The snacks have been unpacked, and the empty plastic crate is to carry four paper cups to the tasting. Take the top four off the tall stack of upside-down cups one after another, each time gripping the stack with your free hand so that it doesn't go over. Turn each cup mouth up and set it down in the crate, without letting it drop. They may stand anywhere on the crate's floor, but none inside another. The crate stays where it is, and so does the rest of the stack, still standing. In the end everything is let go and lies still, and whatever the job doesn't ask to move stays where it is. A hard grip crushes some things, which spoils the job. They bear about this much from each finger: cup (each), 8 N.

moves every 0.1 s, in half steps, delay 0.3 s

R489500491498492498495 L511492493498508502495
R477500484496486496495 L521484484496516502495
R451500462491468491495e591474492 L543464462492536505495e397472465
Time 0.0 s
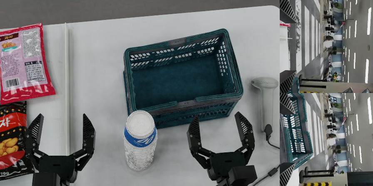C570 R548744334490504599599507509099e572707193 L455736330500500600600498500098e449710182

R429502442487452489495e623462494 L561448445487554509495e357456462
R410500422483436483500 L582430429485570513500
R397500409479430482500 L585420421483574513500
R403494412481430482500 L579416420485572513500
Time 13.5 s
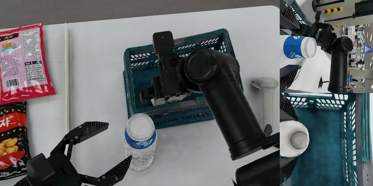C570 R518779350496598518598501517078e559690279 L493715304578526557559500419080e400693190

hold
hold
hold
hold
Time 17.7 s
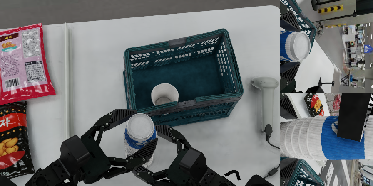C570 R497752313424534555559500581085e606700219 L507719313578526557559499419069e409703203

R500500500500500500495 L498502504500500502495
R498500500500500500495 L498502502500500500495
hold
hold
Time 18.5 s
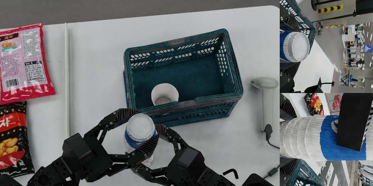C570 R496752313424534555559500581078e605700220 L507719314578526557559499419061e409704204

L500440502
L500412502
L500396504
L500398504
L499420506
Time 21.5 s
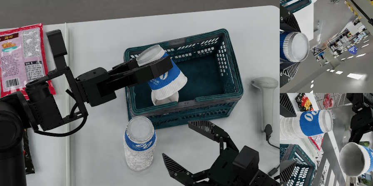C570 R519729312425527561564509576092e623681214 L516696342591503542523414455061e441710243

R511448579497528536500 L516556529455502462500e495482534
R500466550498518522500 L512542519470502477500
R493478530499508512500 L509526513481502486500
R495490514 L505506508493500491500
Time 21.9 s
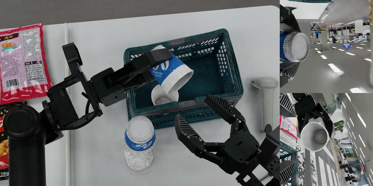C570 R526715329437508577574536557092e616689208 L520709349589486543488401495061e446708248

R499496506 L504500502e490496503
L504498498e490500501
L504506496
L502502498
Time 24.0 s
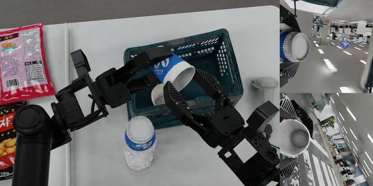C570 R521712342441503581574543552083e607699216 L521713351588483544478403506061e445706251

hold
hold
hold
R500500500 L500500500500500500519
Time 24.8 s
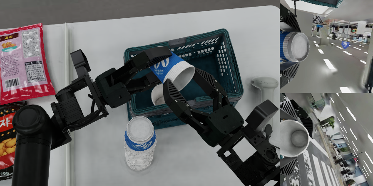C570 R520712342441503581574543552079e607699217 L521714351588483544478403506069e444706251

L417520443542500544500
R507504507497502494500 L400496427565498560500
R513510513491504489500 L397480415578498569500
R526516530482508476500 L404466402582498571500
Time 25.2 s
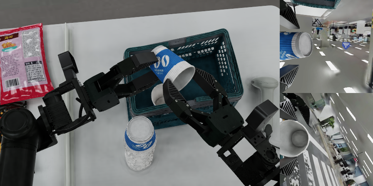C570 R520712342441503581574543552079e607699217 L512714347589487543488401496080e434707246

R536526545473510466500 L419464389582500571500
R545528558470512457500 L459494372580500571500
R549532564466514451500 L492522363578500571500
R547534564466514451500 L527540376561502557500
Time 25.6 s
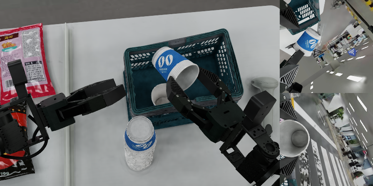C570 R524718346447521582582539543079e609697223 L491710331589508544534423446080e412704224

R545534564466514453500 L540542403548502544500
R531530555471512463500 L539536441530502527500
R522522548476510470500 L533526463517504515500
R514518529484506481500 L515512487509500509500
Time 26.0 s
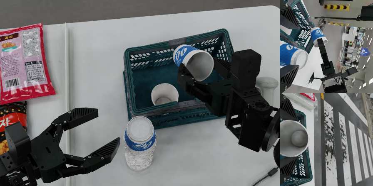C570 R535729357470558576595517525079e608694243 L488714310580524555559484421080e400696197

R504508520491502489500 L509502493
R503504508497502494500
hold
hold
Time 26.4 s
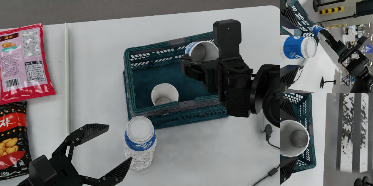C570 R540735364487573567598501517079e599693260 L493719304578526557559500419080e400693190

hold
hold
R502516498496498500500
R504530496492498499500
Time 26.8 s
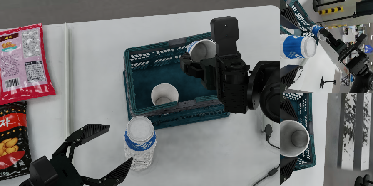C570 R540735365489574566599500516079e598693262 L493719304578526557559500419080e400693190

R511564493484500497500
R511586489478500496500
R508600481472500496500
R510598479472500496500
R506588474466500495500
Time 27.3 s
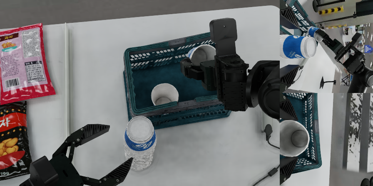C570 R541744364490579560599500517079e597693264 L493719304578526557559500419080e400693190

R508582473460500493500
R504566480464500493500
R504558482466500493500
R503548488474500496500
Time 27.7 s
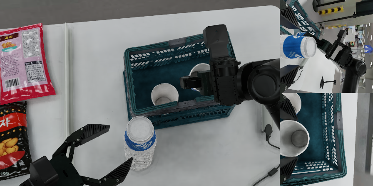C570 R543763358493591541598500518079e590692269 L493719304578526557559500419080e400693190

R502540494482502496500
R504528498490502497500
R500520498
R500508500
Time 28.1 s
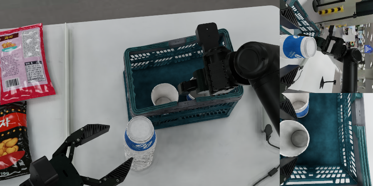C570 R544775355496598521598501518079e581686279 L493719304578526557559500419080e400693190

Re503492506
Re503492506
R510502501
R510502501
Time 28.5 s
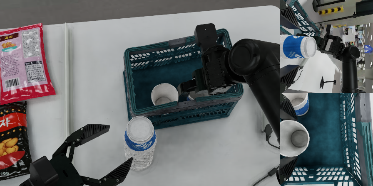C570 R543778354496598518599501517079e578685282 L493719304578526557559500419080e400693190

R508502501
hold
hold
hold
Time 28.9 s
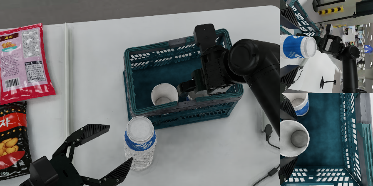C570 R543778355497598518599500517079e578684282 L493719304578526557559500419080e400693190

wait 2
R500500500498500500516
R500500500498500500516
R496484502502498500513
R494472503504498500507
R499438506518498504500
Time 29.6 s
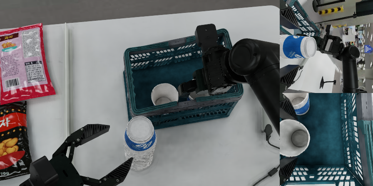C570 R544778354497599517599500517084e579684282 L493719304578526557559500419080e400693190

R499410508530498507500
R498386500543496510500
R495374494551494512500e602522406
R495376467553494513500e606512391
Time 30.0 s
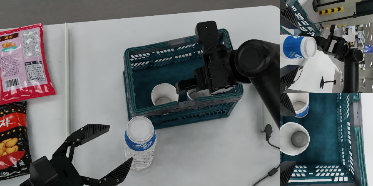C570 R544769355496597525598500518095e585686277 L493719304578526557559500419080e400693190

R494384447553494511500
R482432404541478514500
R473472373531464517500
R465506363525458514500
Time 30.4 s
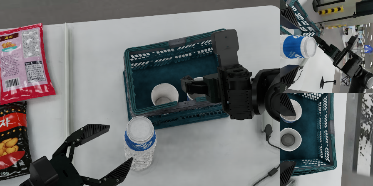C570 R543744353488581558598500520095e605689258 L493719304578526557559500419080e400693190

R451518363521456514500
R441530365519456514500
R437534370519458516500
R428544377517460515500
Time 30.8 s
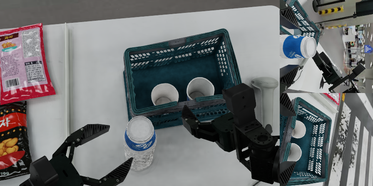C570 R536736332463561570589503545095e623682233 L493719304578526557559500419080e400693190

R427550393517462513500
R429546436513470511500
R434540472509476509500
R453522504509486507500
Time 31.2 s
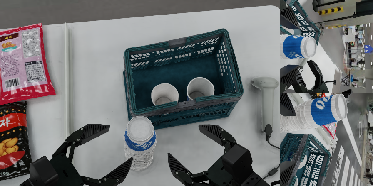C570 R521740309436543564571502570095e627676220 L493719304578526557559500419080e400693190

R473514516506492504500e470538499
R489508513
R499502510
R501502506
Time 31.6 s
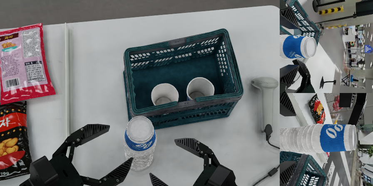C570 R509746303424535555559501581095e621685217 L493719304578526557559500419080e400693190

R502502504
R502502504
R502502504
hold
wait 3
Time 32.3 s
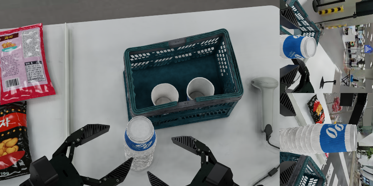C570 R509747304424534555558501581095e619687217 L493719304578526557559500419080e400693190

R489504507500500500495 L511504507500500500495
R479508512500500500495 L523508516500500500495
R460514525500500500495 L540514529498500498495
R449522534500500500495 L553518541500500498495
R451516532500500500495 L551516538500502500495
R460514527500500500495 L543512532500502500495
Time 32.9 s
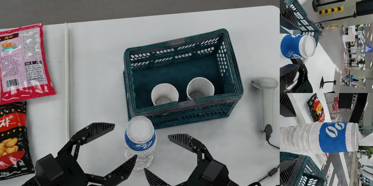C570 R506748306424534555559500581092e616690218 L496720306578526557559500419076e402696193

R472508518502500500495 L528508522500500500495
R483506511500500500495 L517506513500500500495
R492504503500500500495 L507504507500500500495
R496502500500500502495 L502502504500500500495
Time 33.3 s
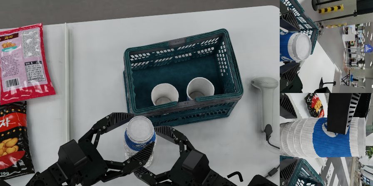C570 R498752312424534555559500581087e609697222 L505723312578526557558500419071e408703201

R498502498500500502495 L500502502500500500495
R498502498500500500495 L498502502500500500495
R498500496498500500495 L500502502500500500495
hold
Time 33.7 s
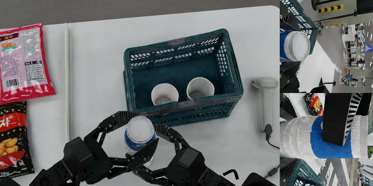C570 R496752313424534556559500581081e607699222 L507723313578526556558500419065e410704202

hold
hold
hold
L500488500
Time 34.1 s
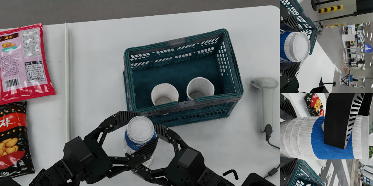C570 R496753313424535555559500581078e607699222 L507723313578525557558500419062e410704203

L498474500
L500438502
L500414502
L500398502
L498400502
L498422504
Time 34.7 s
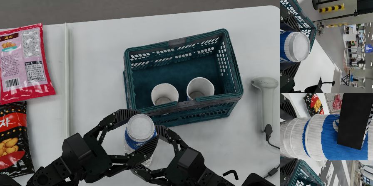C570 R496752313424534555559500581078e607699222 L507717313578527556558499419062e409704204

L498446506
L500474502
L500488502
L500496500
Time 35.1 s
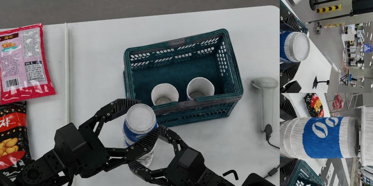C570 R496752313424535555559500581078e607699222 L507701313579526556558499419062e408704210

hold
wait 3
R500500500500500500514 L503496512
R500500500500500500514 L506496527
R510496495500500500512 L508492549485500489500
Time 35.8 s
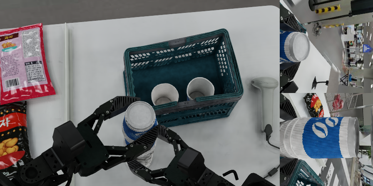C570 R496752313424535555559500581078e607699222 L507699314578526556558500419062e409705212

R521494488500500500506 L511486565472500476500
R544482476 L504478575457496460500
R563472463 L500480566442498451500
R585452471 L497490564436496446500
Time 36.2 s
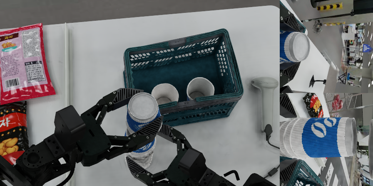C570 R497751312424534555559500581091e609697222 L509698319580525554557490419062e414707219

R594438480 L498500566436496444500
R587422513503508508500 L503518558436498444500e562500547
R575418536504516520500 L505526555436498444500e543494540
R557416557505530541500 L506542549434498446500
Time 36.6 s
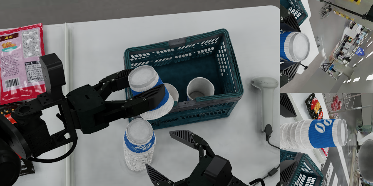C570 R510743307424534555559501581091e620686218 L511695331588516545545441433062e431711233

R542416570506542553500 L513544541432500444500
R510424569505546557500 L511542537434500446500
R484424569507542557500 L509540537438498449500e509494517
R471434558506532547500 L509540533447498457500e497494514
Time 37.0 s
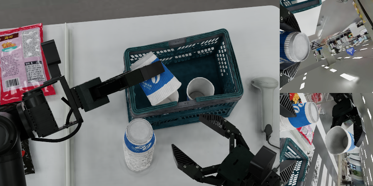C570 R523724316428515568569512571091e624679216 L513700340591500542513406470062e442711240

R472448548503526536500 L514544523457502468500
R481466531502516522500e432548492 L509530515472502480500
R484482519503510512500e454530494 L507518513483502487500
R495496510502504504500 L503508506493500493500e484496505
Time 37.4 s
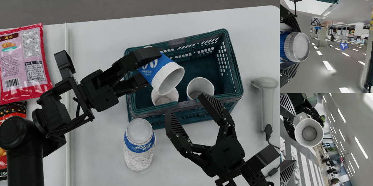C570 R522709329449490585578537551091e608696208 L514706347588485546479403509062e446710244

R498502504 L504502502e484500499
R500504500 L504508494
L502504494
L500504498
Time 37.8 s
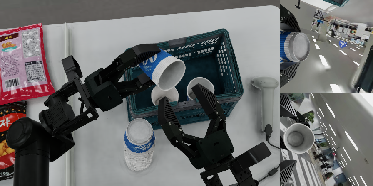C570 R519705333455484588577542547091e600702208 L515708350586482548470407519062e446709246

hold
hold
hold
hold
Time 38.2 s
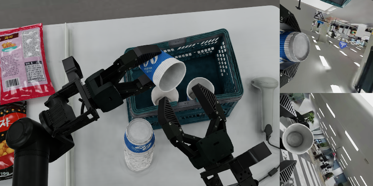C570 R519705333455484588577542547091e600702208 L515709349586483548470406520062e445709246

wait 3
R495496512500502500495
R490494525500502500495
R483490537500502500495
R481490540500502500495
R483492531500502500495
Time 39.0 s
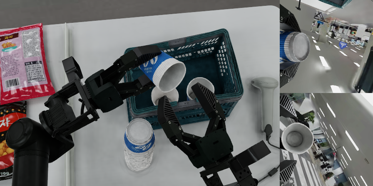C570 R519705334455484588578542547090e599702209 L515709349586483548471406520062e445709246

R488494521500500500495
R493498509500500500495
R498498504500500502495
R498500500500500502495
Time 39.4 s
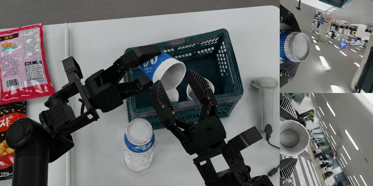C570 R516704340456485588578542546084e596705214 L515709349586483548471406520062e445709246

R498500500500500500495
hold
hold
hold
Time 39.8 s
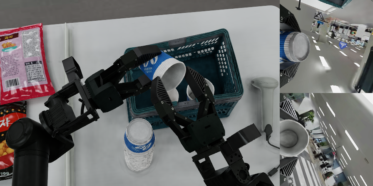C570 R516704341456484588578542546079e596705214 L515709349586483548471406520062e445709246

L500498498500502500518
L500498498500502500518
L487502493509500509515
L473508486517500517507e443498487
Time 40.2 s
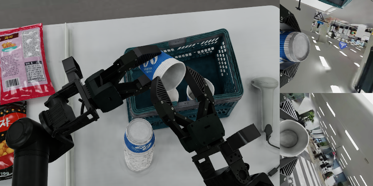C570 R515704341456485588578542546079e595705214 L515709349586483547471406520063e444709246

L439510467541500536500e404496472
L420520445560502553500
R499504506494500496500 L404510428571502564500
R501510512491502491500 L397502417578500569500
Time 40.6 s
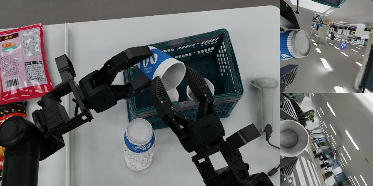C570 R515704341456485588578542546079e596705215 L511710347588486546480403509080e437709243

R503518530480502480500 L410492398582500571500
R502530544468504473500 L434486380582502571500
R503526554463504465500 L481506368578504569500
R501534558457502460500 L514530363576504569500
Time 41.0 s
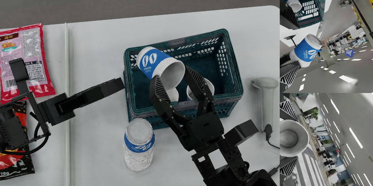C570 R515707343456494590581541542079e597705217 L490713334590505544526413459080e416706228

R503530562458502456500 L544544385562506553500
R504528567458504456500 L555548414549504542500
R502530566459504460500 L544540452530502527500
R500532566461504463500 L537526467515504515500
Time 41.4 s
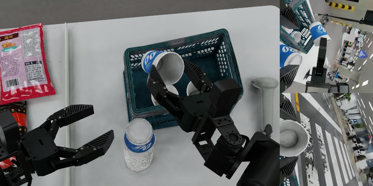C570 R516719352462534586591529528079e599703234 L485715312582522553557472423080e403698199

R498530552466504469500 L515512491507500509500
R496524544472504476500 L508502495
R500518528481502482500
R498510518489500489500
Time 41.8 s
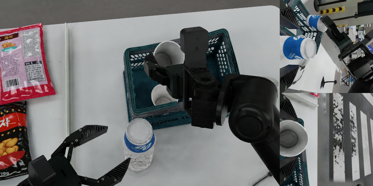C570 R517729363480567571598509519079e586700260 L492722304578526557559499419080e403695189

R499506508494500496500
R498504502
hold
hold
